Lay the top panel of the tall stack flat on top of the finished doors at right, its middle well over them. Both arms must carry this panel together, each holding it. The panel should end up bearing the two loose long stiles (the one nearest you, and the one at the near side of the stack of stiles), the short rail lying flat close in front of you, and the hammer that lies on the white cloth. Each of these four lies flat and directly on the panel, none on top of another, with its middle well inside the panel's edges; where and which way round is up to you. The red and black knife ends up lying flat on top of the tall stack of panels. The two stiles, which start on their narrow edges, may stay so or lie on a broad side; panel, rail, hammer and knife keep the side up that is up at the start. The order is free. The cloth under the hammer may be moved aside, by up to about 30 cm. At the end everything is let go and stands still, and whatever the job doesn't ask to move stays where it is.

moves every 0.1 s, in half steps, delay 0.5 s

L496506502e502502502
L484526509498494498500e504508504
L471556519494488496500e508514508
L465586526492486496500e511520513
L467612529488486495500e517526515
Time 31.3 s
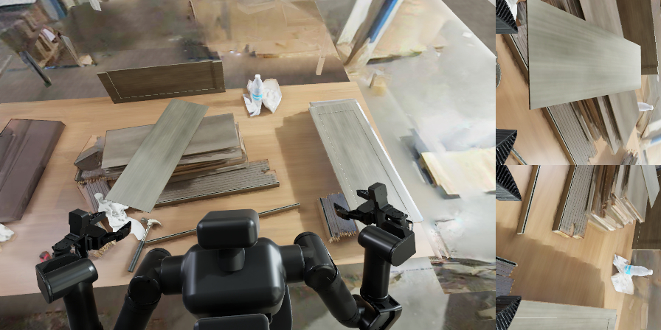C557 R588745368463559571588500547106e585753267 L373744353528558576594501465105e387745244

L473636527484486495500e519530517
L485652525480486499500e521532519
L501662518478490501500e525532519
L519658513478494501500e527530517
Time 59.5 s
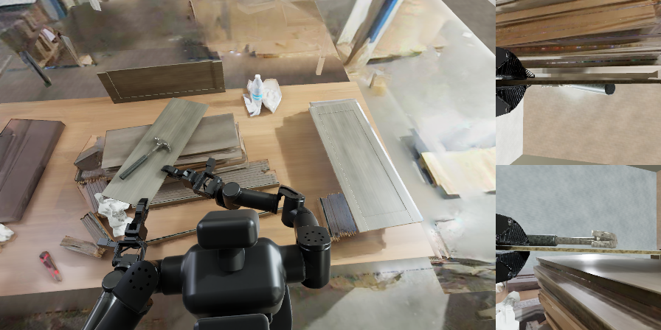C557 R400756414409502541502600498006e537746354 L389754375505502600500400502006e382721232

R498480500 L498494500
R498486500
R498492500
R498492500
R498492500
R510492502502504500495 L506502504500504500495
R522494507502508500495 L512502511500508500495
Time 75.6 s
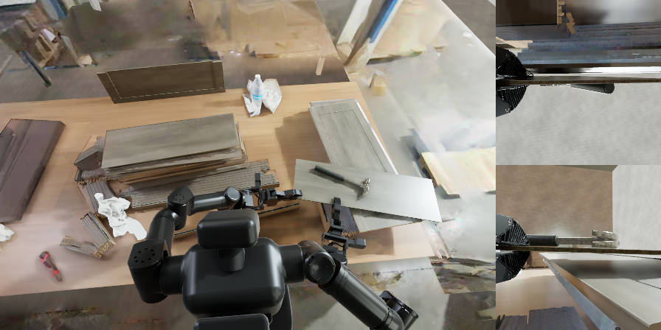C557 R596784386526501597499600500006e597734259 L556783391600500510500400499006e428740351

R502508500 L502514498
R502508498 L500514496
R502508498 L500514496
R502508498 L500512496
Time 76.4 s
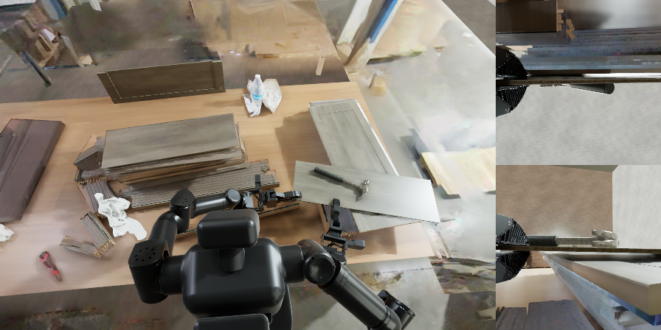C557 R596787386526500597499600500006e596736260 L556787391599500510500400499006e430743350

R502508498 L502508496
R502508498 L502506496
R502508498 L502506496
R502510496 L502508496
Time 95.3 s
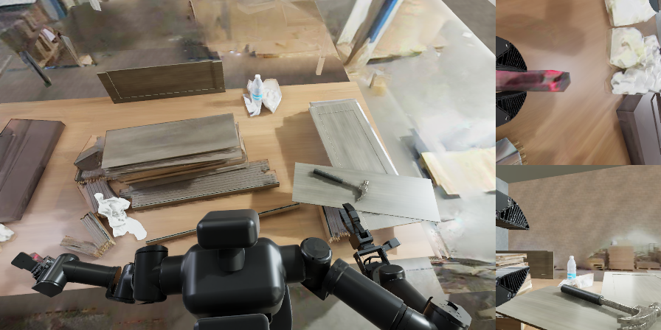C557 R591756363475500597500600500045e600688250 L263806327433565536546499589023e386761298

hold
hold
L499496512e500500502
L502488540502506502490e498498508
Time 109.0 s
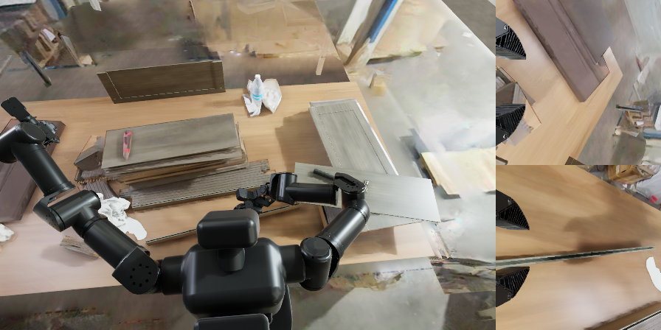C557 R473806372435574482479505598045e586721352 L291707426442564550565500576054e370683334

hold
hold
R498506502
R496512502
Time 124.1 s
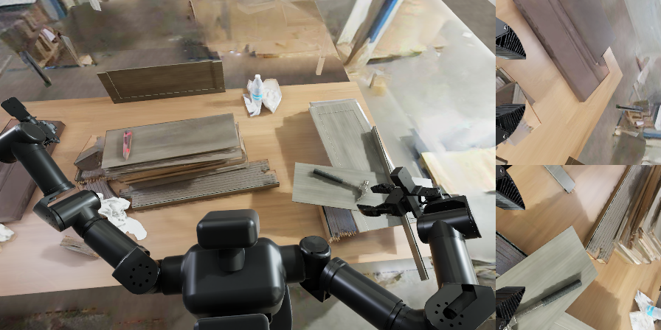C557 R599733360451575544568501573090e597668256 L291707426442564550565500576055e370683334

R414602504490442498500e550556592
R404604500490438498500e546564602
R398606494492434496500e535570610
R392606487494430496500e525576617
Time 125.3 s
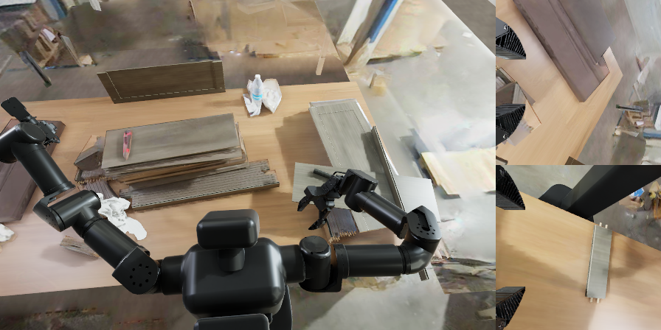C557 R549789357458584466453511587090e614702310 L291707426442564550565500576055e370683334

R403548470516434503500e423560577
R411540474518440503500e423552565
R417532476518446503500e426546555
R427526481516454503500e430538543
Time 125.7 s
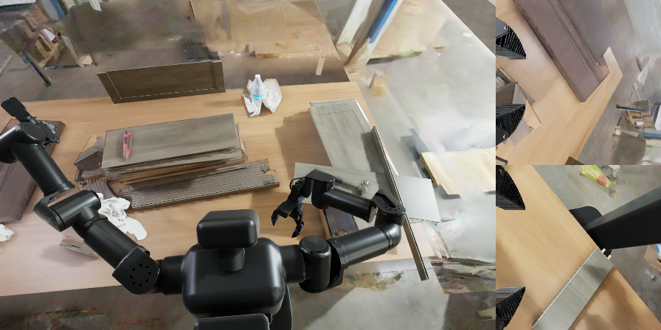C557 R528804351482588457414507551090e604717331 L291707426442564550565500576055e370683334

R435520483514460503500e438532535
R446514488512468503500e449524526
R460510490510478502500e463516516
R478506495506488502500e480508509
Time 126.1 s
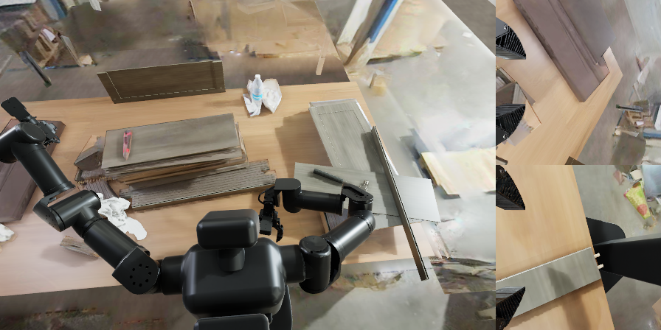C557 R511813347498593464401502510090e590728345 L291707426442564550565500576055e370683334

R492504496e492502504
hold
hold
hold
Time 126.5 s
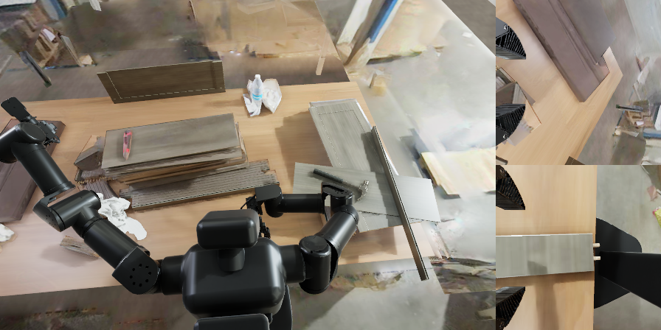C557 R499816344504596473401500488090e580733350 L291707426442564550565500576055e370683334

hold
hold
hold
R500506500
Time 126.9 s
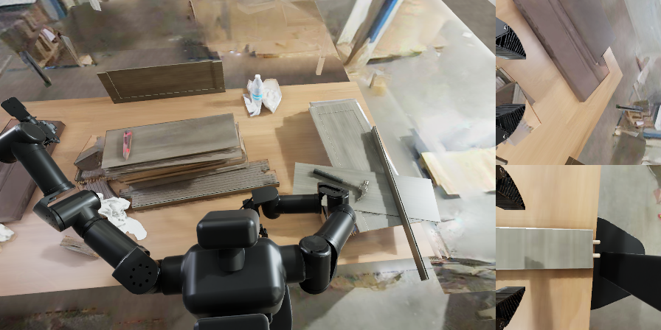C557 R499816343504596474401500486090e578734351 L291707426442564550565500576055e370683334

R500510500
R502520498
R502528496
R504530494
R502530494
R502528496
R502526494
R502520496
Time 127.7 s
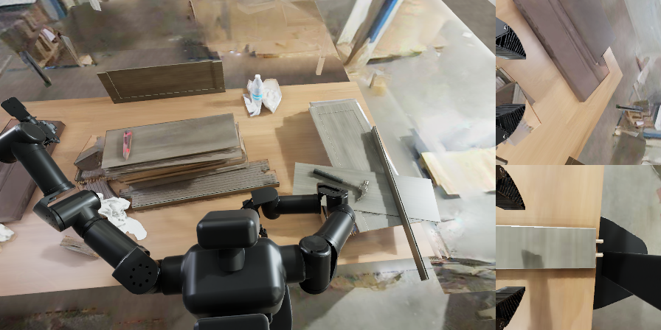C557 R498819344503597475401500485090e577735351 L291707426442564550565500576055e370683334

R502512496
R502506498500502500460
R502504500500502500460
R502502498498502498460
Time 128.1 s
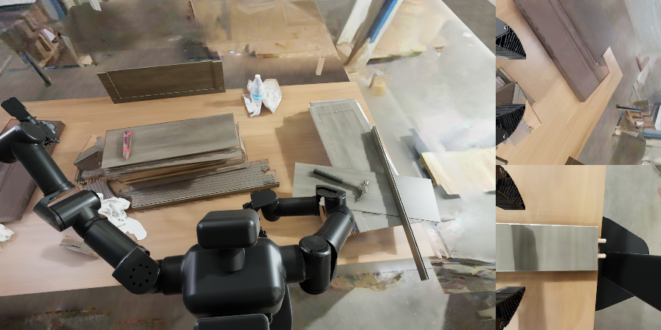C557 R498825343503597475401500485090e576737350 L291707426442564550565500576055e370683334

R502500500498500498460
R502502500500500500460
R502502500500500500460
R502502500500502500460
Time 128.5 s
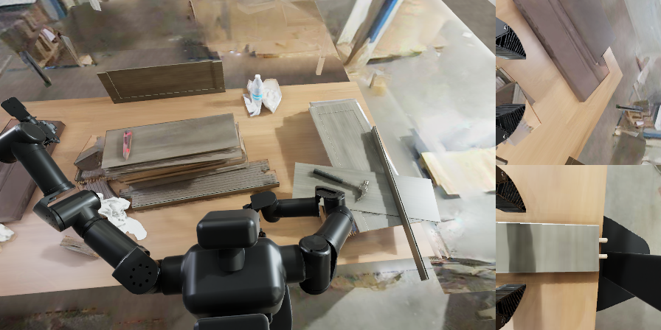C557 R498826343503597475401500486076e576738350 L291707426442564550565500576055e370683334

R502492498
R502484498
R500456500
R500432502
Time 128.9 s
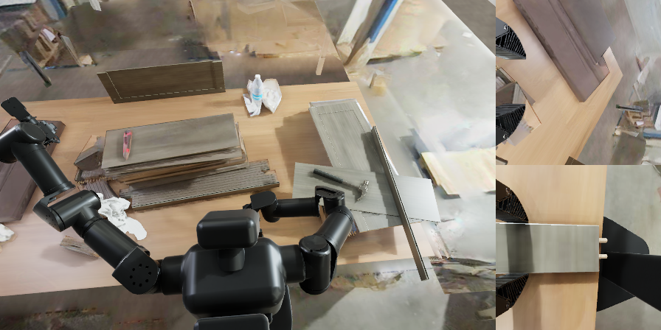C557 R498826343503597474401500486062e576738350 L291707426442564550565500576055e370683334

R498406504
R500392502
R498384506
R498384506e511436525
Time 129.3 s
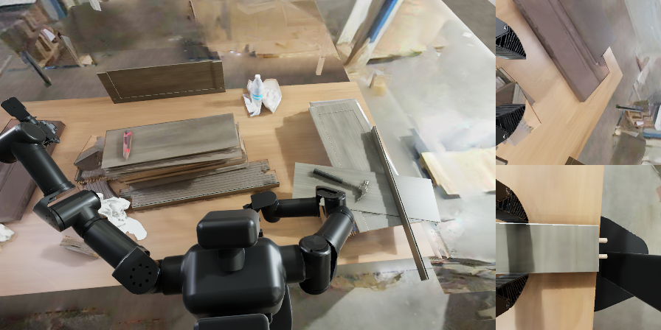C557 R499822342504596474401500486062e577736350 L291707426442564550565500576055e370683334

R498384506502498500490e507428528
R502382508
R500406506
R498430506
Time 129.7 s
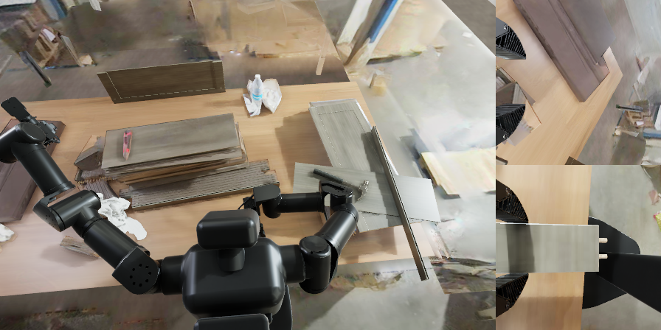C557 R499805342504596473401500487062e580730352 L291707426442564550565500576055e370683334

R500464504e504458510
R500488504e504466506
R504498504
R502500500
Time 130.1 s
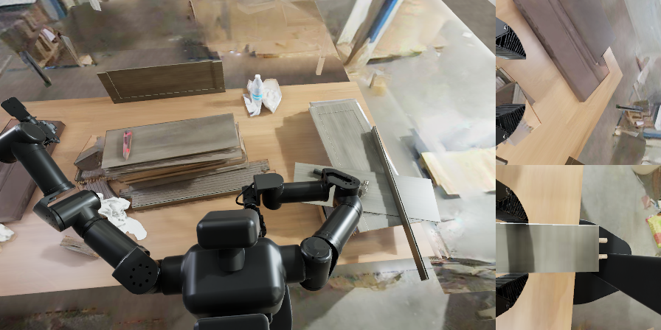C557 R499781342504596474401501486062e581718356 L291707426442564550565500576055e370683334

hold
hold
R500498502498506502490e506500496
R498498510494520504490e517498489
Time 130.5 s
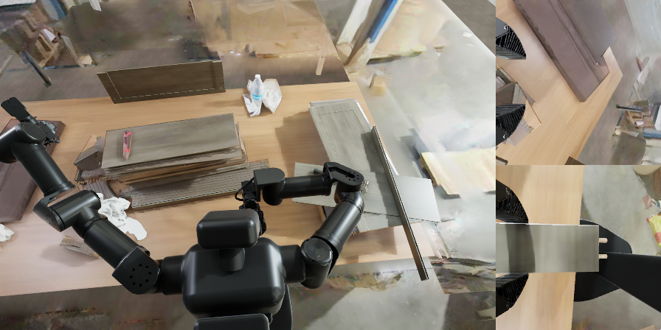C557 R499776342504597474401501486062e582713358 L291707426442564550565500576055e370683334

R495496526490538506490e527496481
R496494548488558505490e537496474
R501492570486574507490e548494462
R512492593486586507490e556490454
R533496618488598507490e560486445
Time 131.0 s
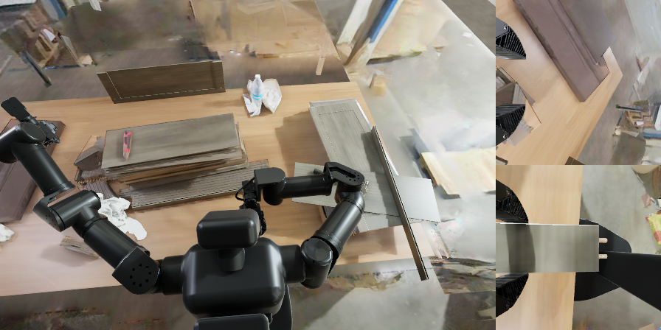C557 R498776343501596472400499491062e584712356 L291707426442564550565500576055e370683334

R562498635490606506490e561484437
R598502644492610500490e559482431
R632506642494610496490e555480428
R665508625496608494490e551476424
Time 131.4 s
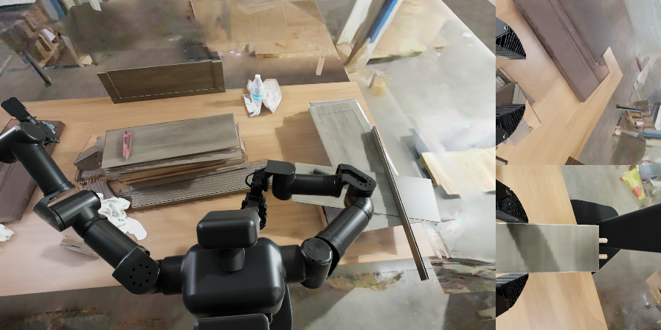C557 R498775355481592467408495540062e592711349 L291707426442564550565500576055e370683334

R692508601496602490490e545474422
R703506571495596486490e537474426
R698504543495586484490e529476433
R681502516495572484490e523478441
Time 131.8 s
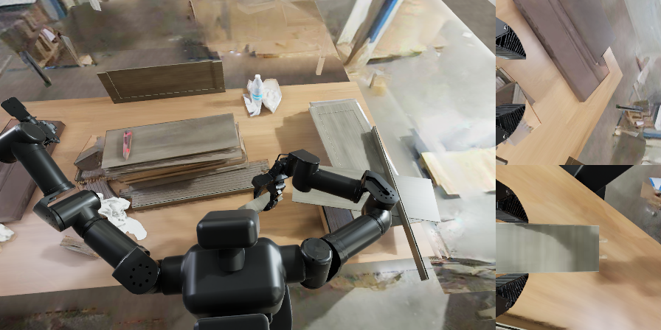C557 R511775379461590482453497588062e602708339 L291707426442564550565500576055e370683334

R654500497495558486490e518482449
R615496489496544490490e512486460
R566496491498526494490e507490474
R528498495500510498490e503496488
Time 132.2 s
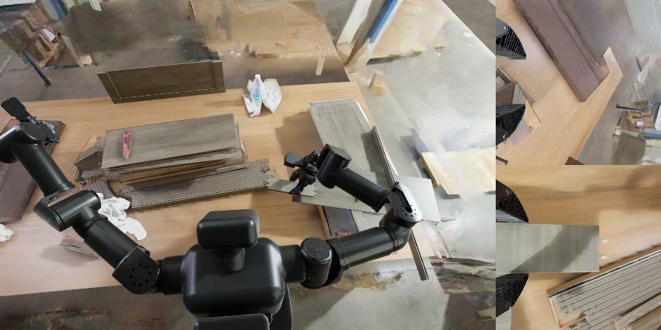C557 R554777399467594509529501596062e611703323 L291707426442564550565500576055e370683334

R506498498
hold
hold
hold
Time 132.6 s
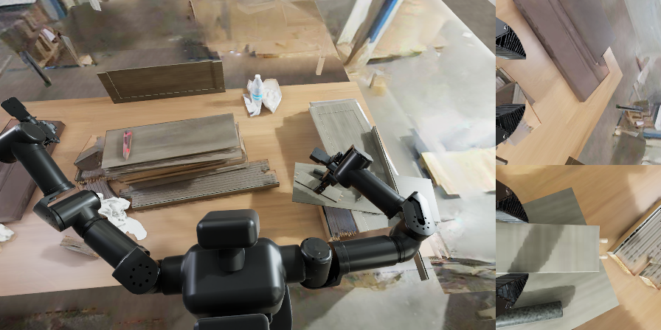C557 R578777398479597515558500581062e614700315 L291707426442564550565500576055e370683334

R500506500
R500514500
R500524498
R500530498
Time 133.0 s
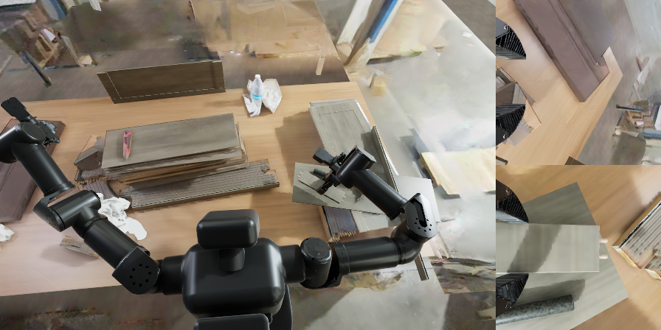C557 R578777397479596516559500581062e614699314 L291707426442564550565500576055e370683334

R500524498
R500524498
R500528500
R500524498
R500520498
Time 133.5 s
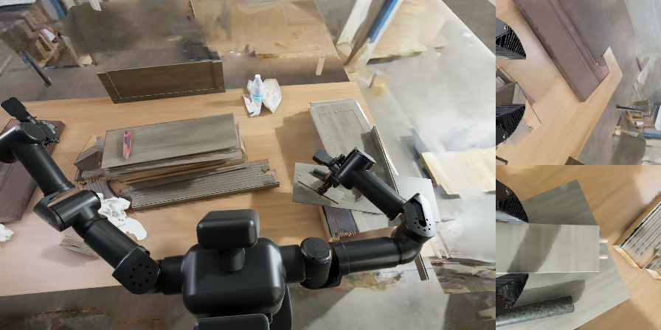C557 R578780398479596516559499581062e614700314 L291707426442564550565500576055e370683334

R500518500
R500516498
R500512498
R500506500498500500521
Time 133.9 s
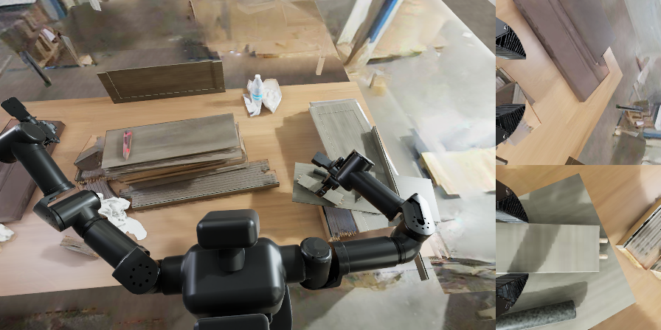C557 R578785397479596516559500581062e614701314 L291707426442564550565500576055e370683334

R500504500498500500521
R502502500500500500519
R502500500500500500509
hold
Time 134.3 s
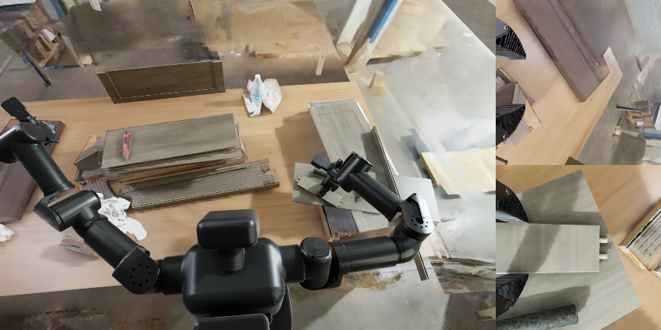C557 R578788397479596516559500581062e614701315 L291707426442564550565500576055e370683334

hold
hold
hold
R504490498
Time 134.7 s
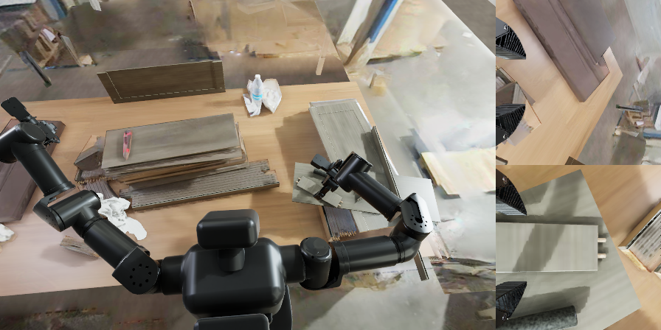C557 R578788397478596515558500581082e614701315 L291707426442564550565500576055e370683334

R504480498
R504460498
R504448498
R484438495502492500486
R464436490502484500486
R439434485502476500475
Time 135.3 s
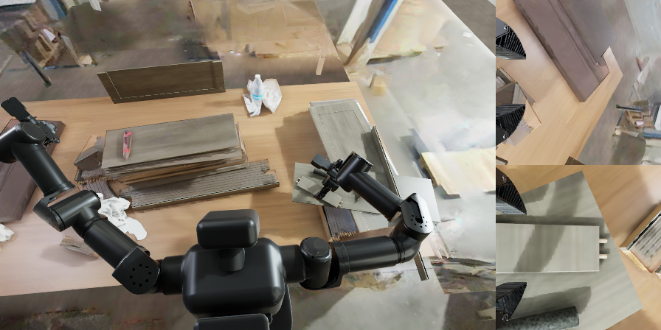C557 R579786397479597515559501581082e614701314 L291707426442564550565500576055e370683334

R429432481502472500482
R419430480502470500475
R421430481504470500482
R419430482504470500475
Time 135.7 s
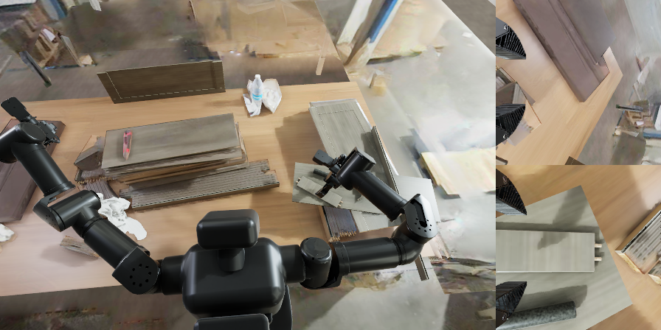C557 R577777395478597513556501583076e614699313 L291707426442564550565500576055e370683334

R421432481502470500483
R435444485502476500489
R450458490502482500500
R476478497502490500500
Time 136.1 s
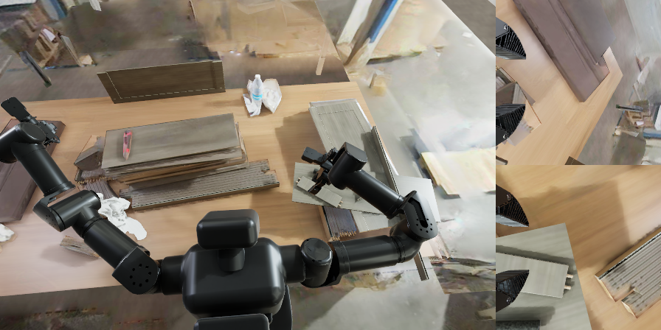C557 R561762390475597508537501593046e613698317 L291707426442564550565500576055e370683334

R490492500
hold
hold
hold
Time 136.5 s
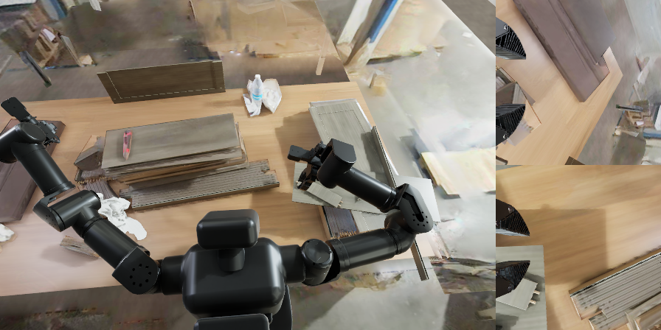C557 R548752387474597504521501598030e612697322 L291707426442564550565500576055e370683334

hold
R494502506e498502506
R475514523500494504500e489508526
R446532546500488508500e478516551
R417552560497482512500e463526572
R389570567495480516500e446538590
R361588568495478518500e430550597
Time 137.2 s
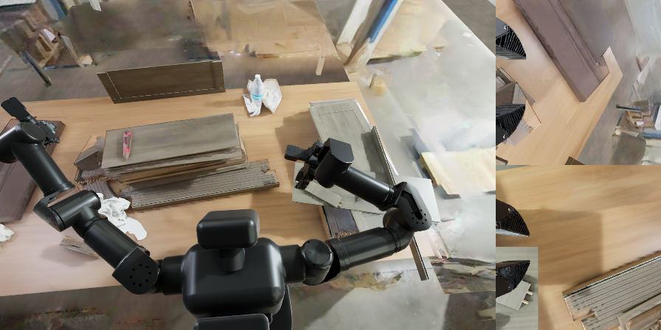C557 R547751387474597505519500598030e610698326 L291707426442564550565500576055e370683334

R337604561495478520500e412560598
R318614546495480524500e398568590
R307620530495482526500e387572577
R301620511495484524500e379574565
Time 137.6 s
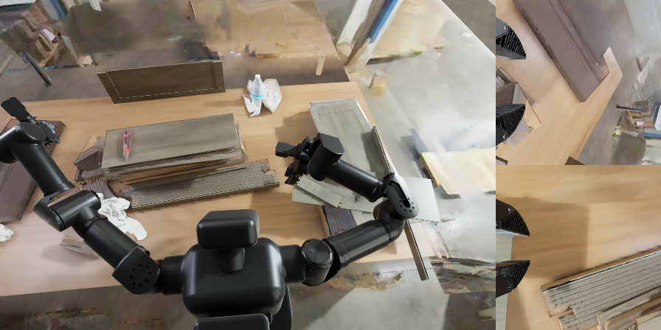C557 R531759399466594503508500600030e603703337 L291707426442564550565500576055e370683334

R304612493495488522500e374572549
R313600478495490522500e379568531
R335584469495492520500e391558517
R363568466497496516500e408548506
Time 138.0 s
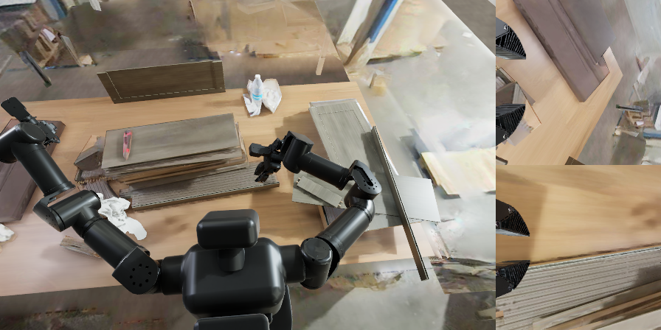C557 R495779411451587496493500600030e584714354 L291707426442564550565500576055e370683334

R399548472497498512500e430534501
R439530477498498508500e458520498
R478516491e482510499
R498508498
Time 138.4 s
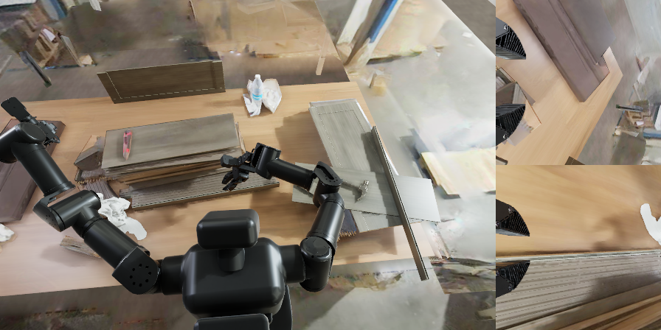C557 R461796409439579491486500599030e564726362 L291707426442564550565500576055e370683334

hold
hold
hold
R498506504
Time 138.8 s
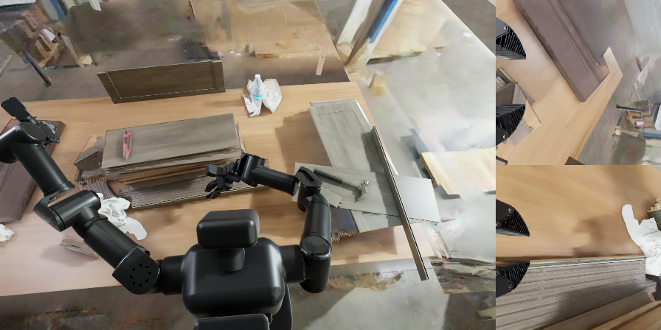C557 R443804404434574489484500599030e551732363 L291707426442564550565500576055e370683334

R494510506
R492514510
R489518512
R494516510
R494514508
R494514510
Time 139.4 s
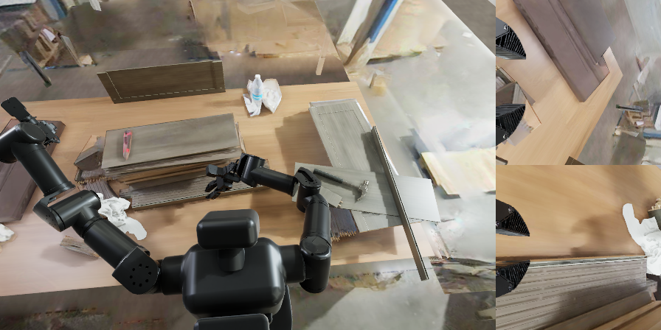C557 R443805405433574489484500599030e551732363 L291707426442564550565500576055e370683334

R492516510
R496512506
R496510504
R496510506
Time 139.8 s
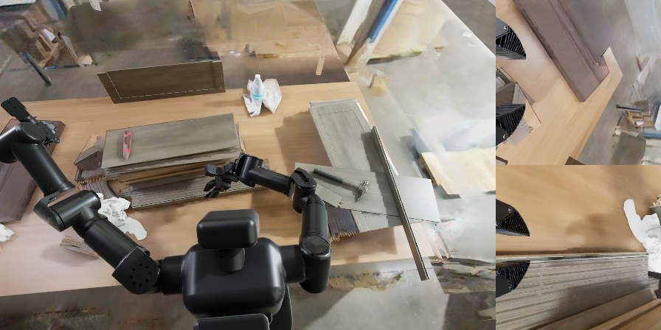C557 R441807408433574489484500599030e546733363 L291707426442564550565500576055e370683334

R494512506
R496512506
R496510504
R498510502
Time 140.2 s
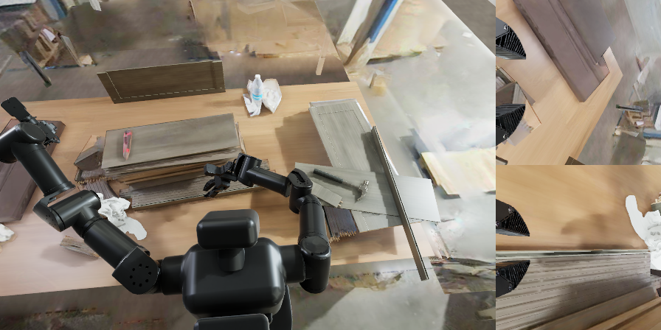C557 R440809409433574490484500599030e543734363 L291707426442564550565500576055e370683334

R498510500
R500510500
R500508500
R500508500
